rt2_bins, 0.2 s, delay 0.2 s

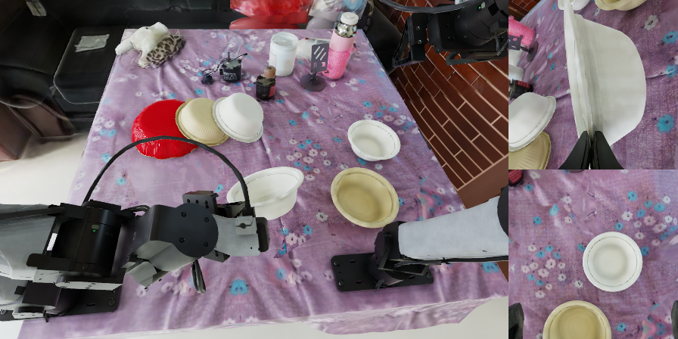R 277 -350 308, 49 2 -87, 2 -100 0, 98. L 96 -22 146, 58 -65 -49, -72 -13 -68, 4. Camera -101 -13 561, 55 -8 -83, -8 -100 5

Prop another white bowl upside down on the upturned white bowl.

0 128 128 128 128 128 128 0 138 119 131 109 142 144 255
